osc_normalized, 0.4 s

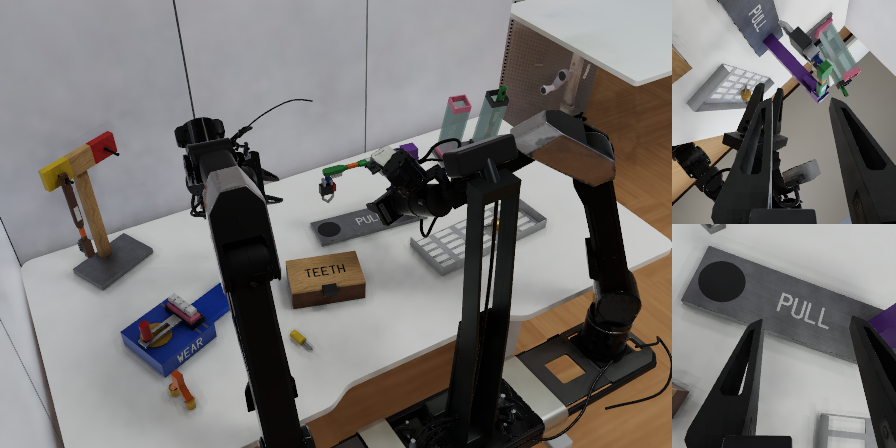R 363 -54 118, 85 5 -53, 18 -96 20, 51. L 401 149 190, 30 -75 -60, 73 -23 65, 35. Camera -504 504 922, 68 -36 -65, -48 -88 -1

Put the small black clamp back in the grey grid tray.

[0.098, 0.216, 0.023, 0.151, -0.263, -0.161, -0.06, 0.000, 0.000, 0.000, 0.000, 0.000, 0.000, 0.25]
